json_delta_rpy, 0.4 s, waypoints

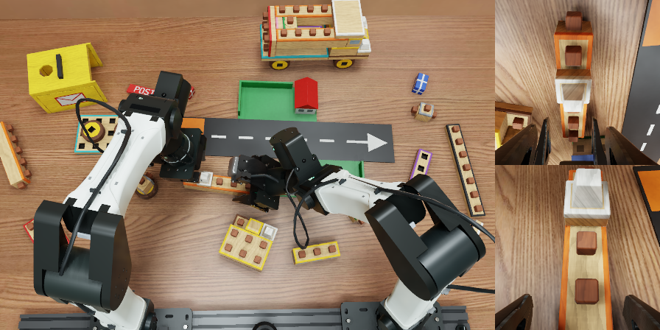R 284 47 35, 12 74 -66, 99 -16 0, 62. L 302 134 103, -4 -26 -96, 99 -17 0, 48. Camera 18 44 908, 34 -2 -94, -3 -100 1

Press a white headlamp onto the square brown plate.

{"right": {"position": {"x": 7.5, "y": 17.8, "z": -17.7}, "rotation": {"roll": -0.8, "pitch": 0.3, "yaw": -1.0}, "grip": 0.65}, "left": {"position": {"x": 0.2, "y": 0.1, "z": 0.2}, "rotation": {"roll": 0.1, "pitch": 0.0, "yaw": -0.1}}}
